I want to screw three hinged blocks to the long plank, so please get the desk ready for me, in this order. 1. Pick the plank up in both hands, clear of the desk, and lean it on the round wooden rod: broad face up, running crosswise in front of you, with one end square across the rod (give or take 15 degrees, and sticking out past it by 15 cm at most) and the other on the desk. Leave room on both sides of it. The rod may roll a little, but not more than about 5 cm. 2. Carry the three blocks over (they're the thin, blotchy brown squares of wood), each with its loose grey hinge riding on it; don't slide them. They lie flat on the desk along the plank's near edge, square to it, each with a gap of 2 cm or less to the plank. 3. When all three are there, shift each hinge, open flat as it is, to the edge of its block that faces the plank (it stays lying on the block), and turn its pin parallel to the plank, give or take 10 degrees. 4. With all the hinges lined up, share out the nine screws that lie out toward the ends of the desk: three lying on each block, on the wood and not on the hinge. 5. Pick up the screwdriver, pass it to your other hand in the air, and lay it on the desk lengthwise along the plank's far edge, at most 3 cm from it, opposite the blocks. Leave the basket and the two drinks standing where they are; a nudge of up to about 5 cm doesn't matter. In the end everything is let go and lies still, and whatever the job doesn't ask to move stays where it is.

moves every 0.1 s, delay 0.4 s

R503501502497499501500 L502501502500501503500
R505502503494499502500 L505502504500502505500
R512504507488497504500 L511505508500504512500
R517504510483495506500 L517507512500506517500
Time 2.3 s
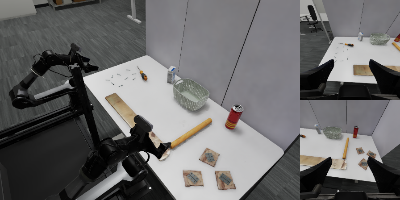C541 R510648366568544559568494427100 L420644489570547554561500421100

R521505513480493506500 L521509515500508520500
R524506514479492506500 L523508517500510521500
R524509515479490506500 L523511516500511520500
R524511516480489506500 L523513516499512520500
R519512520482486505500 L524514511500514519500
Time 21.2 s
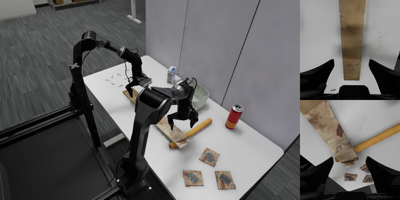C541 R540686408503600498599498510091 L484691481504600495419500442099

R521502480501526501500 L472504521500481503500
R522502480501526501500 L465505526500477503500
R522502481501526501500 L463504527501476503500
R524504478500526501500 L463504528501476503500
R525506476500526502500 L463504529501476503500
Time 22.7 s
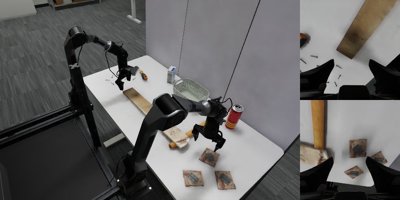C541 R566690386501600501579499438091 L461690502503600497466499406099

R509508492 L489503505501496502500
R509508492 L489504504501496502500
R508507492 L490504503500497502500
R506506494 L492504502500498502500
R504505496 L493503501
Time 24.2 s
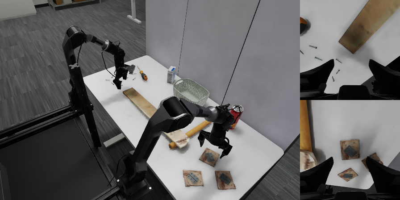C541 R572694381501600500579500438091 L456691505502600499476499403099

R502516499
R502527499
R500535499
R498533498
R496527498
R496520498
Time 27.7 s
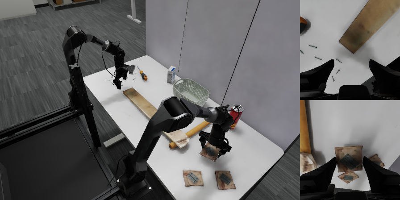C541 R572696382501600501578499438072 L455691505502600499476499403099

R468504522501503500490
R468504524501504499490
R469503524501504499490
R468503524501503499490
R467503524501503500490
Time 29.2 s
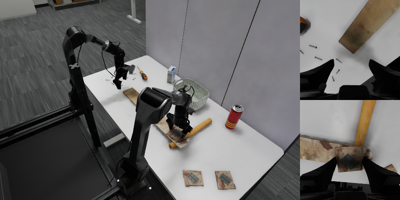C541 R534695409500600500572500431072 L455691505502600499476499403099

R468504525500503500490
R467504525500503500490
R469505523500503500490
R468505522499504501490
R467505522499504501490
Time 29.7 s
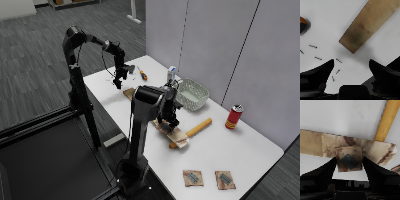C541 R520694419500600501570500428072 L455691505502600499476499403099

R468505521499503501490
R467505521499503501490
R466505522498504501490
R467505520498504501490
R466504520498504501490
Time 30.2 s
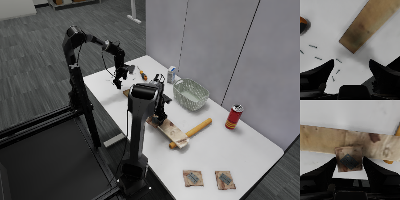C541 R506694430501600503567502426072 L455691505502600499476499403099

R466505521498503501490
R468505520498503500490
R467505520498503500490
R466505521498504501490
R468505520498503501490
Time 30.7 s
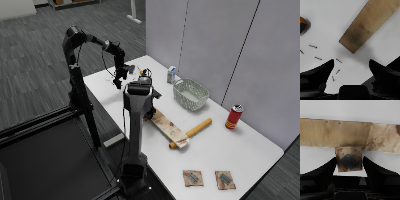C541 R492694440501600503564502423072 L455691505502600499476499403099

R468506520498503500490
R467507521498503500490
R468507519498503500490
R481521515498503500490
R493535512498502500490
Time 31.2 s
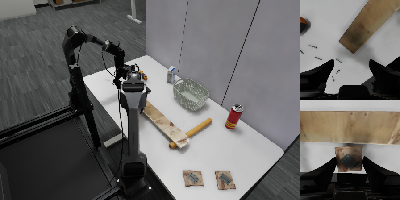C541 R479694450500600503561502421072 L455691505502600499476499403099

R501533507
R503529504
R503523504
R503522503
R504523500
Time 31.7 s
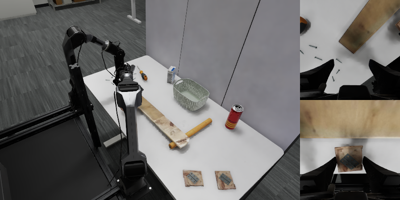C541 R469700457501600501559500419072 L455691505502600499476499403099

R504517498
R504510498
R504506498499501500514
R504506499499501500513
R504502499499501500509
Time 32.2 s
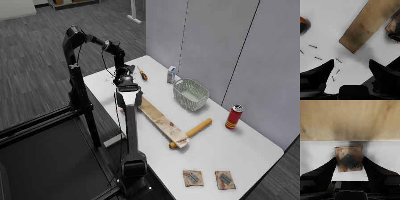C541 R469706458501600502559501419072 L455691505502600499476499403099

R503497499
R503485500
R504473500
R504464500501501500500
R504462500502501501500
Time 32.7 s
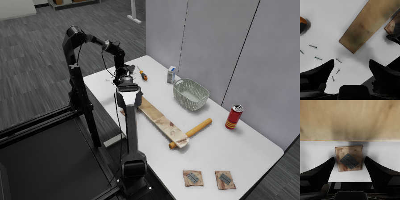C541 R469707458501600502559501419084 L455691505502600499476499403099

R504476499
R503490499
R502500498
R502502498
R503502498
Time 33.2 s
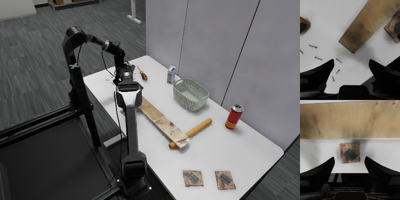C541 R469695458500600504559503419084 L455691505502600499476499403099

R503502498
R502502498
R501502499
R501502498
R500502499
R500502499
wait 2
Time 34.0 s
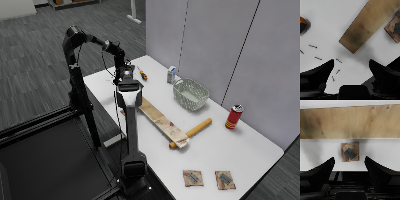C541 R470693458500600504558503419084 L455691505502600499476499403099

hold
R504501499
R514500498500501500500
R530499496500503500500
R548496494501505500500
R564494491502506499500
R576493485502508499500
R585493477502509499500
R591493466502509499500
R593493454503510499500
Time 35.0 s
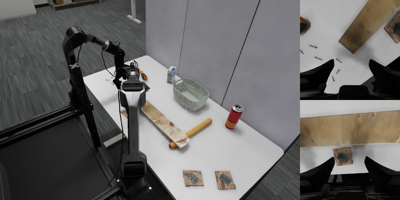C541 R480694455500600500554500416084 L455691505502600499476499403099

R591493443503511499500
R585494434503512499500
R578495425502512498500
R567496418502512498500
R556497413502512498500
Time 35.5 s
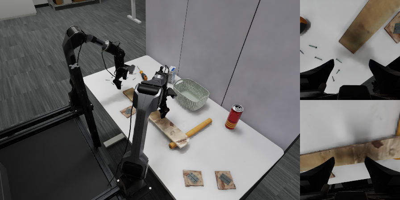C541 R517692439500600499539499408084 L455691505502600499476499403099

R544498410502512498500
R532499412502512498500
R521500416501511497500
R512501423501510497500
R504501430501509497500
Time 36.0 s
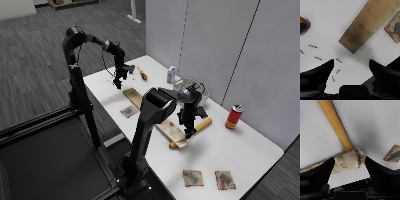C541 R545691404499600499519499402084 L455691505502600499476499403099

R499501439501508497500
R495501450501507497500
R495501461501505497500
R496501472501504497500
R499500483501502497500
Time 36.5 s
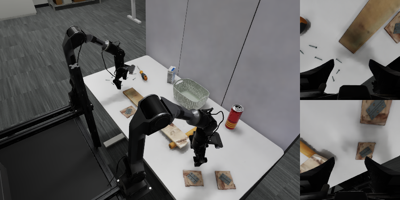C541 R550691369498600499501499400084 L455691505502600499476499403099

R502499493501500497500
R505499498500499497500
R506499501500499497500
R506499501500499497500
R505499501500499497500
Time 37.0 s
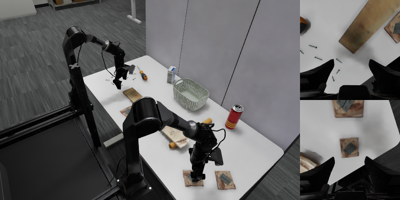C541 R546692355498600499492499400084 L455691505502600499476499403099

R505499501501500497500
R505499501
R503500501
hold
hold
hold
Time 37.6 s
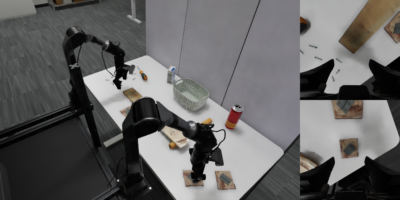C541 R547692355499600500492500400084 L455691505502600499476499403099

hold
R500507500500500500506
R500514500500500500506
R500528500
R499539499
R499532499
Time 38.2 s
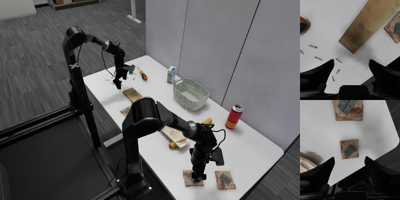C541 R548692355501600500493500400085 L455691505502600499476499403099

R499525500
R499521500
R499519500
R498516500
R498513500
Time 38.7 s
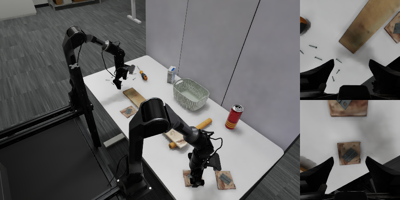C541 R548702355501600500493500400089 L455691505502600499476499403099

R497512500
R497508500
R498504500
R497504500499501502475
R497504500499501502475
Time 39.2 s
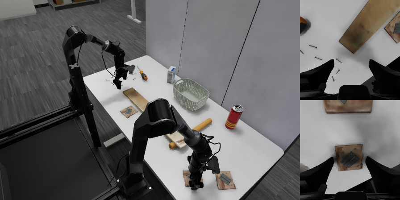C541 R548707355502600500493500400089 L455691505502600499476499403099

R497504500500500502486
R497504499500500502493
R497496501499500502493
R497487501499500501493
R497470503
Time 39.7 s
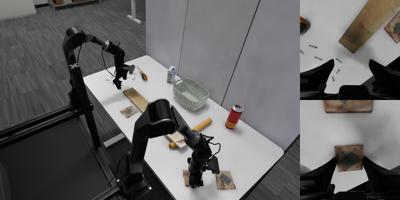C541 R548708355502600500493501400072 L455691505502600499476499403099

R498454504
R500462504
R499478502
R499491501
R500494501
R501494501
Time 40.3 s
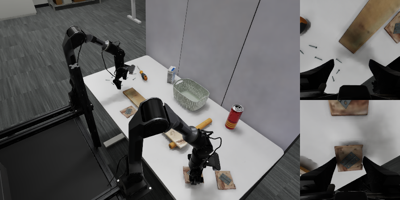C541 R547700355501600500492501400069 L455691505502600499476499403099

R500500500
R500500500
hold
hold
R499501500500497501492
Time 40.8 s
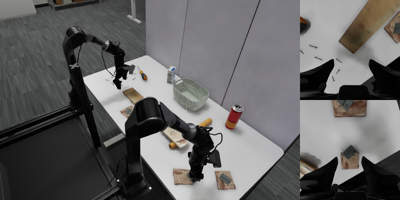C541 R547697356501600500492500400065 L455691505502600499476499403099

R499501500501495501492
R500502500502488502500
R501503500502482502500
R501504500503478502500
R501505500504477503500
R501505500504476503500
R501505501504476503500
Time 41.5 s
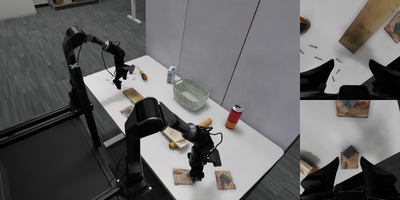C541 R547697356501600501500501400058 L455691505502600499476499403099

R500505500504476502500
R500505500504476502500
R500505500505476502500
R501504500505476502500
R500511500504481502500
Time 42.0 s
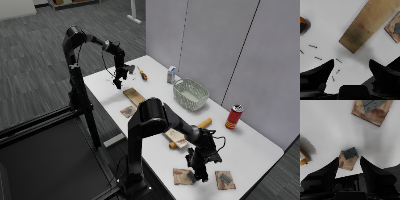C541 R547698356497600504533505406058 L455691505502600499476499403099

R500518501504486502500
R500520500503493501500
R500520500502497500500
R499517499
R499515499
